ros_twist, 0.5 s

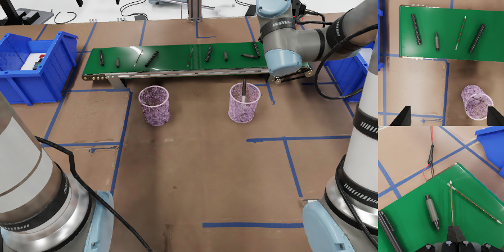R 607 -281 100, 49 -37 -79, -59 -80 0, 2. L 520 250 316, 0 0 -100, 6 -100 0, 89. Camera -123 23 614, 63 1 -78, -1 -100 -3

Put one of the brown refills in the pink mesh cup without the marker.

right_twist: {linear: {x: -0.025, y: 0.055, z: 0.045}, angular: {x: 0.20, y: 0.23, z: -0.05}}
right_gripper: {position: 0.000}
left_twist: {linear: {x: 0.000, y: 0.000, z: 0.000}, angular: {x: 0.00, y: 0.00, z: 0.00}}
left_gripper: {position: 0.089}
